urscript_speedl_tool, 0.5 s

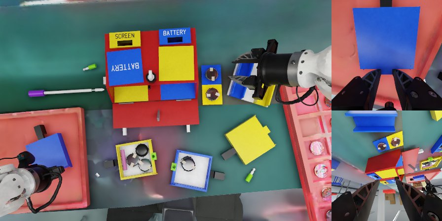R 142 663 173, -68 70 20, -31 -3 -95, 41. L -408 826 -131, 0 100 0, 93 0 36, 24. Camera 868, -5 99 9, 100 5 0

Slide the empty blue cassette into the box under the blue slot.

speedl(in_tool([-0.177, 0.278, -0.101, -0.48, -0.96, -0.36]), a=5) # right
rq_move(126) # right
speedl(in_tool([0.000, 0.000, 0.000, 0.00, 0.00, 0.00]), a=5) # left
rq_move(230) # left
